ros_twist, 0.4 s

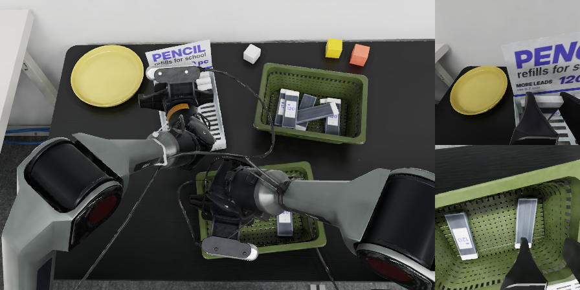R 199 4 88, 9 4 -100, 16 99 5, 43. L 467 111 158, 88 22 -42, 16 -97 -19, 31. Camera -3 0 847, 42 2 -91, -2 -100 -4

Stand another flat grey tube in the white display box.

right_twist: {linear: {x: 0.002, y: -0.002, z: -0.102}, angular: {x: 0.01, y: 0.00, z: 0.00}}
right_gripper: {position: 0.043}
left_twist: {linear: {x: 0.018, y: 0.009, z: -0.021}, angular: {x: 0.00, y: 0.00, z: 0.00}}
left_gripper: {position: 0.020}
